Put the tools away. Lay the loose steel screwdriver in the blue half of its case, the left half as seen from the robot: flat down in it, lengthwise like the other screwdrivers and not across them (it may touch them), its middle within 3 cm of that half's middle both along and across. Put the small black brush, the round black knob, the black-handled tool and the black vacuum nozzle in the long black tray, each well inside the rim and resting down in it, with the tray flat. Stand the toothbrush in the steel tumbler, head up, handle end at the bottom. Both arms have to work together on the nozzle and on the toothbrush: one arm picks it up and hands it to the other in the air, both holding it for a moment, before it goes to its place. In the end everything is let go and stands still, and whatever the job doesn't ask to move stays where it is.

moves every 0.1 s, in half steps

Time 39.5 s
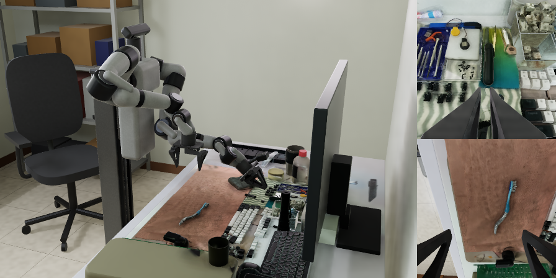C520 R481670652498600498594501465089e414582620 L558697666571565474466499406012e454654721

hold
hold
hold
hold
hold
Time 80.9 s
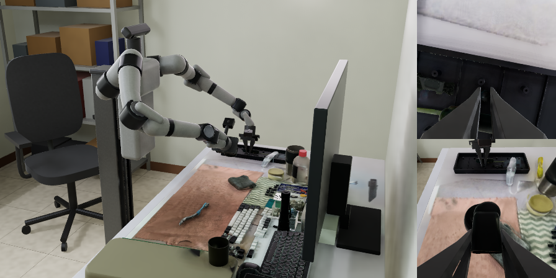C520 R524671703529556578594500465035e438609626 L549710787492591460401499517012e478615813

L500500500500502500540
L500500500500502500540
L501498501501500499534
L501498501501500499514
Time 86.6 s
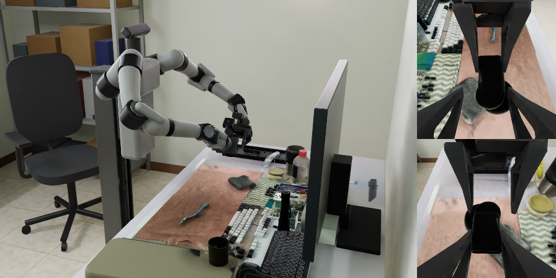C520 R524671703529556578594500466035e438609626 L528670709470556423407500536056e483612809

L500500500500498500460
L500500500500498500460
R497500503 L501500501501500499460
R496500504 L504500501501500499465
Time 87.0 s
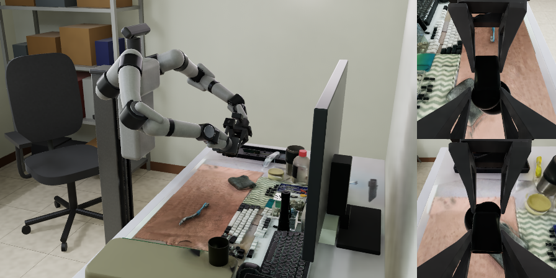C520 R525671703529556577594499465035e438609626 L527670709470556423407500535036e483612809

R496498504 L503500503500500500465
R497498503 L503500503500500500465
R497498503
R497498503
R497498503
R497498503
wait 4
R499500504503498500518
R500500503503498500518
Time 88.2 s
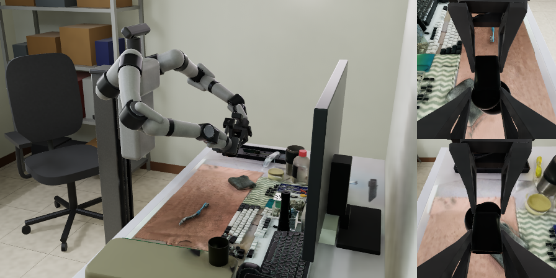C520 R525671703529556577594499465035e438609626 L527670709470556423407499536036e483612809

R500500503500498500517
R504506493
R502506491
R504506493
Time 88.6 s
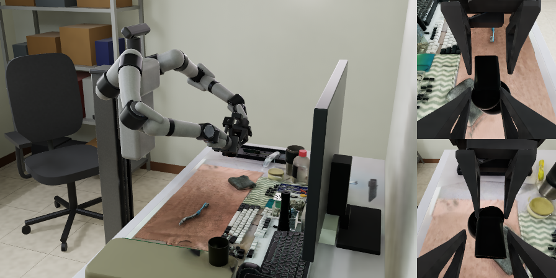C520 R524670704528555579594499467052e438608625 L527670709470556423407499536036e483612809

R504506493
R500496482
R497486470499504499500
R487474451 L505496512
R481466443497502500500 L509492524
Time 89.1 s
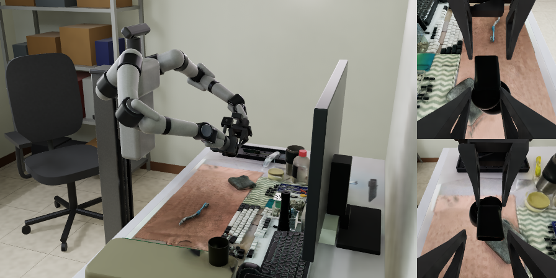C520 R522669700529556578594500465052e435606624 L527670709470556423407499536036e483612809

R477474435492502503500 L514490547500496500490
R477482432489504504500 L515492564
R475498435486504507500 L512504574503494500490
R471512437482504511500 L509508575501492501490
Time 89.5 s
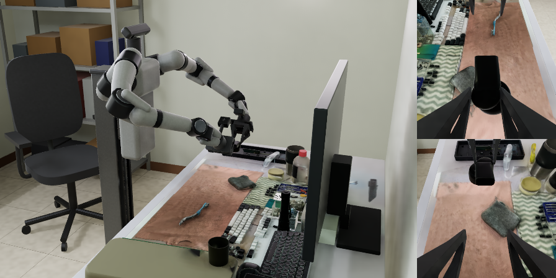C520 R518666685529563571593500462052e428597620 L530669722473556422405500532036e480605814

R467522441479504511500 L507512573500492500490
R467526444478506513500 L510514573501490499490
R470532444477506511500 L510514570501490499490
R471532445477506511500 L509514569500490500490
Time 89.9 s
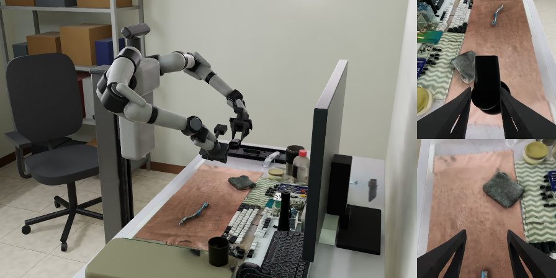C520 R512672675526575561591502459052e425592620 L531672734477556420404500528036e477599817

R473532446477506511500 L509516569500488500490
R473532446477506511500 L507516570500488500490
R474532445477506511500 L507516570500490500490
R472534444477508511500 L504518571501490501490
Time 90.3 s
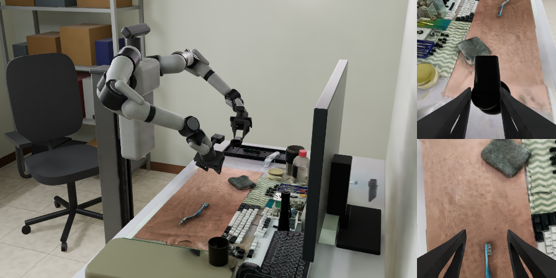C520 R505680664520587545589503454052e423590620 L534675750484556419402501519036e475595818

R474534442477508511500 L501518568501490501490
R474536439477508511500 L500518567501490501490
R474536439477508511500 L500518569501492501490
R474534442477506511500 L500518569499492501490
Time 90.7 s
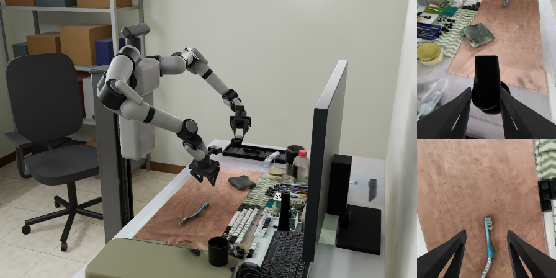C520 R499688652514594530586503449052e423590620 L536678764491556418401501512036e474594819

R472534444475506513500 L500516569499492501490
R477534448477506511500 L497518567500492503490
R478534449477506511500 L498518565500492503490
R475534446477506511500 L500518567500492500490
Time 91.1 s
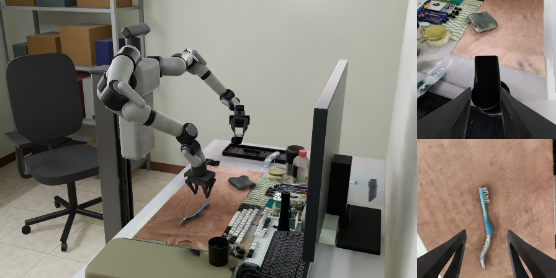C520 R494695641507599512583501444052e425591620 L537681779496557418400501506036e474596819

R473536449477506511500 L501520565500492500490
R474536448477506511500 L500524561499492501490
R485522471488504508500 L504528556497492500490
R494510495 L503532554497492500490
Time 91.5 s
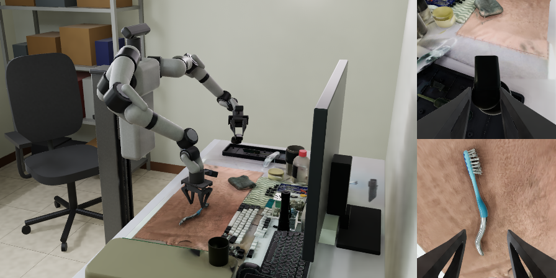C520 R490699633501600500581499441052e427593621 L537686791500557418400501500036e473601819

R499504501 L500522527
R497502500 L498526514
L502530515499500499490
L500536521
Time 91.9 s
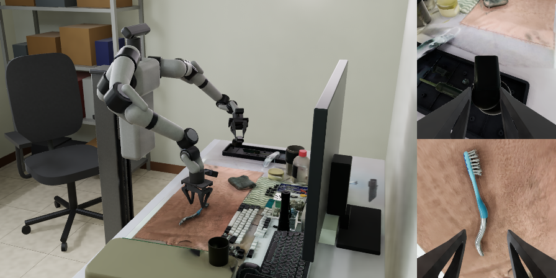C520 R490699633501600500581499441052e427593621 L538692798503557418400501497036e473610818

L493526505
L497518495497500500490
L500518497
L500520500
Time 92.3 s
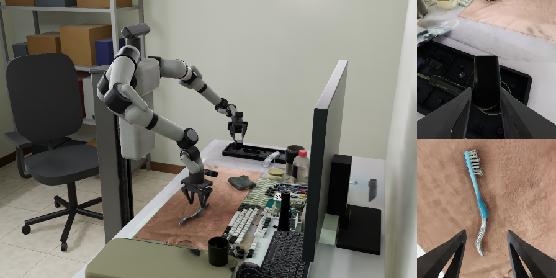C520 R490700633501600500581499441052e427593621 L538697799504557418400500496036e473616817

L498516496
L500512494
L501508499
L500508497
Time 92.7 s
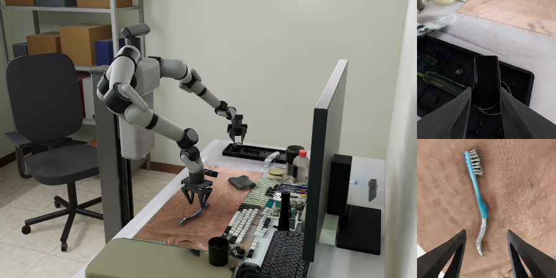C520 R490700633501600500581499441052e427593621 L537700799503557418400500496036e472620815

L501508496
L501508499
L503504497
L500502497
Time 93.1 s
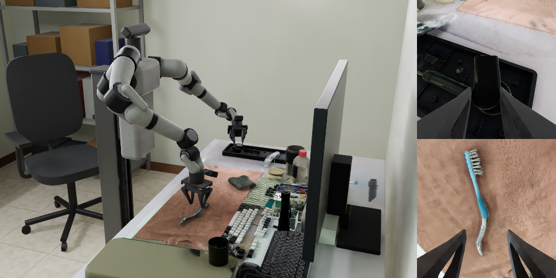C520 R490700633501600500581499441052e427593621 L538701799504556417400500496036e473622814

L497502497
hold
hold
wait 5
R500504500500500500489
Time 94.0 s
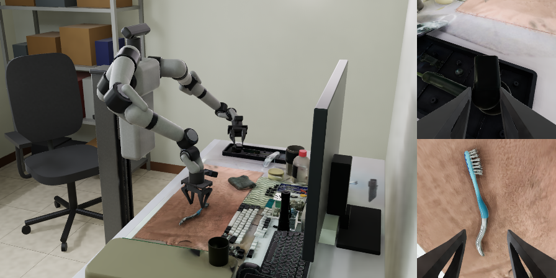C520 R490700633501600500581499441049e427593621 L538701799503556417400500496036e473622814

R501510499500500500489
R501512501500500500494
R503508503
R506506502
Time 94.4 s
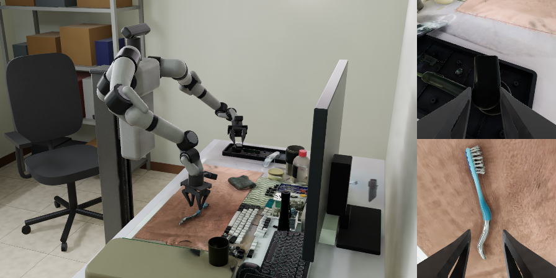C520 R489702633499600500581501441040e428594621 L538701798503556417400500496036e473622814

R507508498
R507508498
R508504499
R510504501
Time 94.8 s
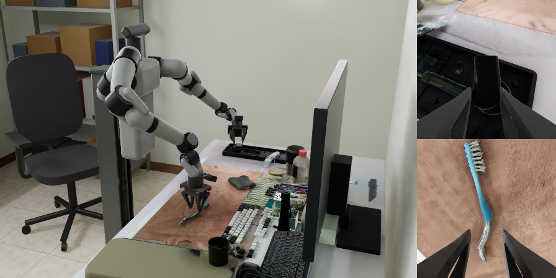C520 R489704633498600500580501441040e428595621 L538701798503556417400500496036e473622814

R510508501
R510508501
R509506502
R511506502
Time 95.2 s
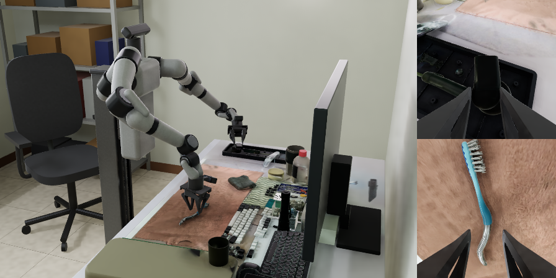C520 R489706633498600500580501441040e429597621 L538701798503556417400500496036e473622814

R511506499
R510508501
R510506501
R510506501
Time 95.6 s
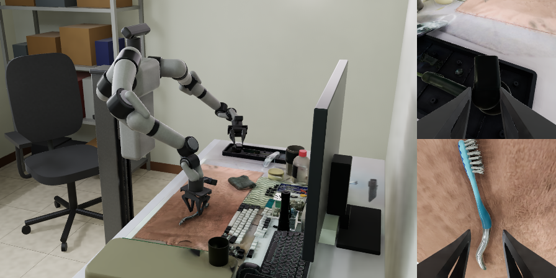C520 R489707632498600500580501441040e429598622 L538701798503556417400500496036e473622814

R510506501
R510508501
R509506502
R509506502
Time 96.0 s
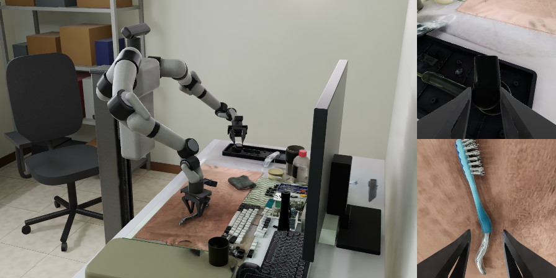C520 R489709633499600500580501441040e429599622 L538701798503556417400500496036e473622814

R510506501
R510508501
R510508501
R510508501
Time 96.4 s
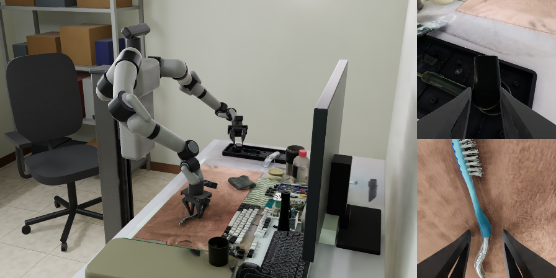C520 R489711632499600500580501441040e430600622 L538701798503556417400500496036e473622814

R500500500500500500500
hold
R501498501
R501496501
R500494503
R501492501
R501494501
R500496500
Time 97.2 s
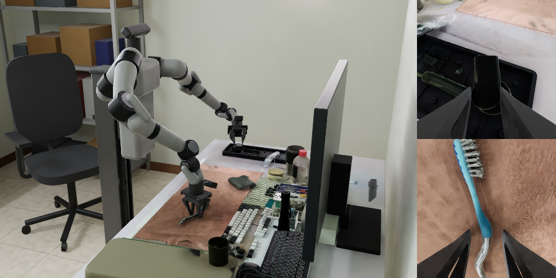C520 R489711633499600500580501441039e430600622 L538701798503556417400500496036e473622814

hold
R501496501
R501496501
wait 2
R500500500500500500461 L500500500500500500517
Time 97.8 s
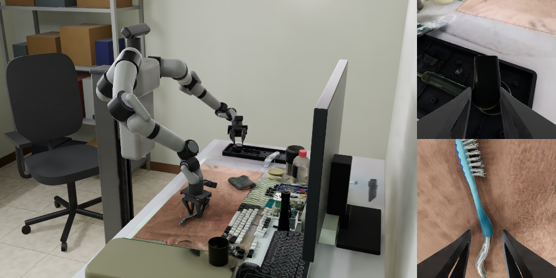C520 R489710633499600500580501441039e430600622 L538701798503556417400500496036e473622814

R500500500500500500461 L500500500500500500517
R500500500500500500476 L500500500500500500515
R501500501500500500490
R500500500500500500490
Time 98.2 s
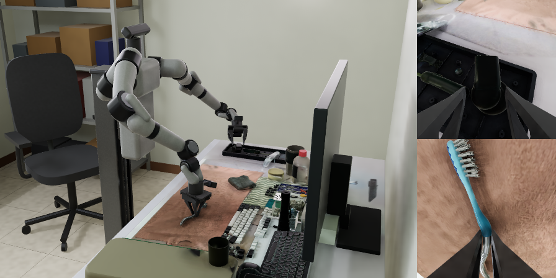C520 R489710633498600500580501441011e429600622 L537701798503556417400500497050e473621814

R500500500500500500490
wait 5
R501484501 L500486503
R500470500 L500472506
R504446501501500499490 L503446505
R504434501 L506432502
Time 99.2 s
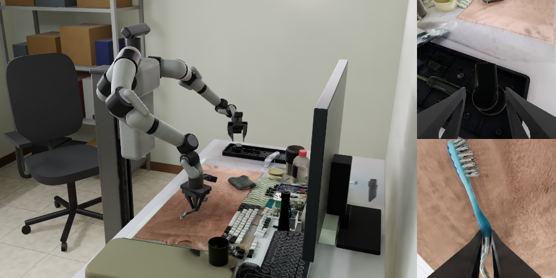C520 R489703634499600501581502441011e428596621 L537694799503555417400500497050e472615817

R514434515508500497490 L506428490500502500500
R523440528512500495490 L507432477499504499500
R531450541517502493490 L509440457496506499500
R541454547519500490490 L510448450496506499500
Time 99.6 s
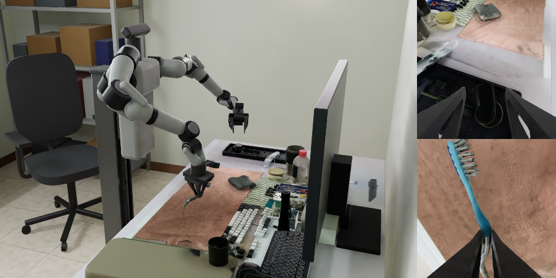C520 R493693641502599511580505441011e426590621 L537682793499554416400500501050e473602819

R540464551522500490490 L511456443496506499500
R537472554524500491490 L510460440494508500500
R540476557524500491490 L510464437494508500500
R539480561524500491490 L506468433494508500500
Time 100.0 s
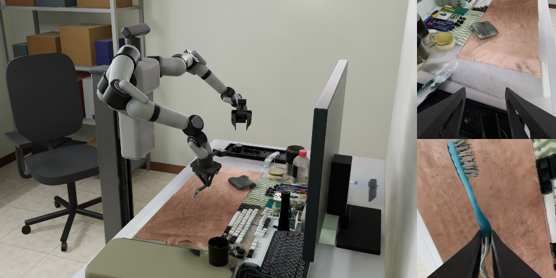C520 R501686651508596525580509441011e427590621 L539674780493550414400500507050e474597819

R538484571526498491490 L506468433494508500500
R540484570526498491490 L507470434494508500500
R541484565525500490490 L509468433494508500500
R539484564524500491490 L508468430494508500500
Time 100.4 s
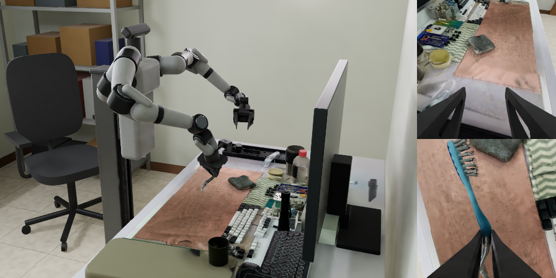C520 R508682664513590542581514443011e430595621 L539669768487547413401498514050e475595819

R541486563524500491490 L510466429493508499500
R545484561525500490490 L511466430493506499500
R543486560525500490490 L513464428493506499500
R541488560524500491490 L511464427493508499500
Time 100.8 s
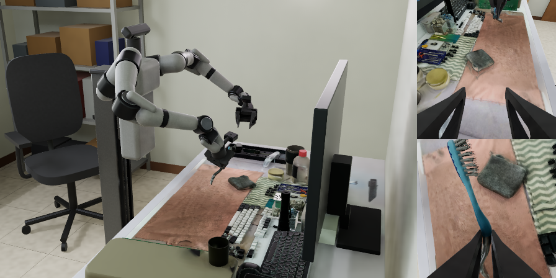C520 R516679677518581556582519447011e433600622 L541663754481543412402498520050e476596818

R539488561524502491490 L510464429493508499500
R542486561526502491490 L507464429493510499500
R543486560525502490490 L507466429493510499500
R542488561525500490490 L505464427493510499500
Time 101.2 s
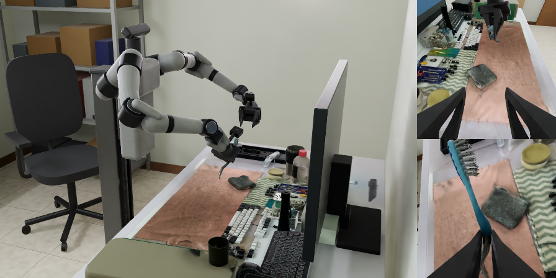C520 R524676689523569569583522450011e437607625 L542657741476539411403499525050e479599816

R541486565526500491490 L501466426493510499500
R541486563525502493490 L501466426493510499500
R541484563526500491490 L500472425494510500500
R541484563526500491490 L495476424494510500500
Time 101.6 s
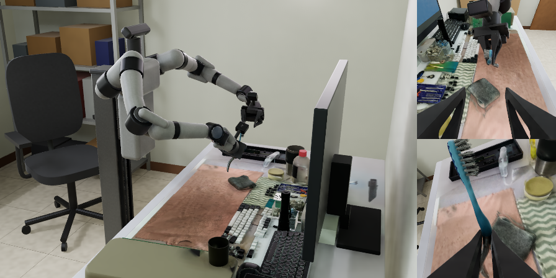C520 R532673701527555579585526454011e442615629 L543652727471535411405499531050e482604812

R525492538515500495490 L495482451496506499500
R508496515507500498490 L490498460
R504498498 L488512460e502524491
R504500496 L486510453e502528491
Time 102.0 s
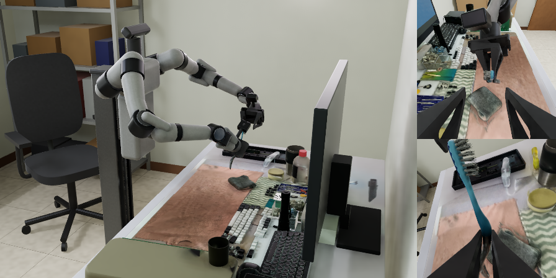C520 R533672706527551582585527455011e443618631 L541652719469535412406500533050e483608810

R504500496 L490506469
R504500496 L496504480
R503500497 L494506476
L494504473
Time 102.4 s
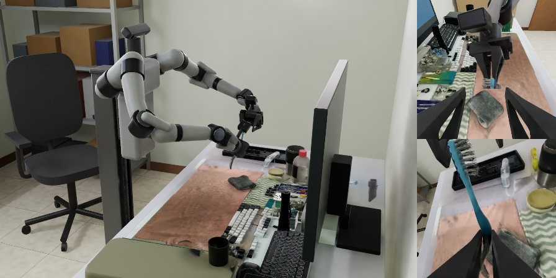C520 R534672705527550582585527455011e443618631 L540653715469535411406500533050e484610809

L493504478
L493504483
L493504483
L495504485
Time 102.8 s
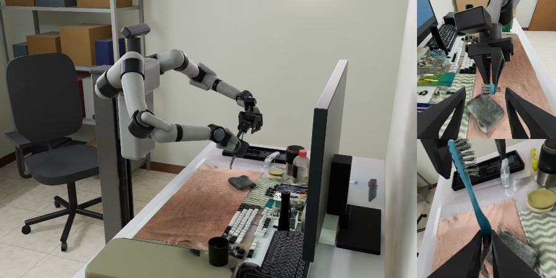C520 R534672705527550582585527455011e443618631 L539654712469534411406500533050e484612808

L495504485
L495502485
L495502485
L496500489
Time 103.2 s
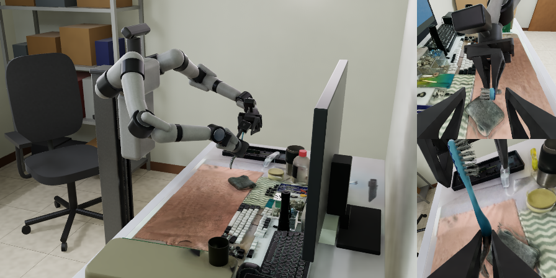C520 R534672705527550582585527455011e443618631 L538655710469534411406500533050e484613808

L498500493
L500498494
L500498494
L498498496
L498498496
hold
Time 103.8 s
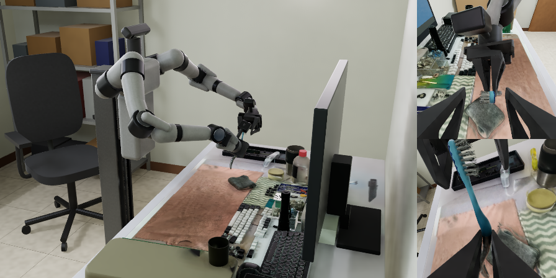C520 R534672705527550582585527455011e443618631 L538655710469534411406500533050e484613808

hold
hold
L500500500500500500460
L500500500500502500460
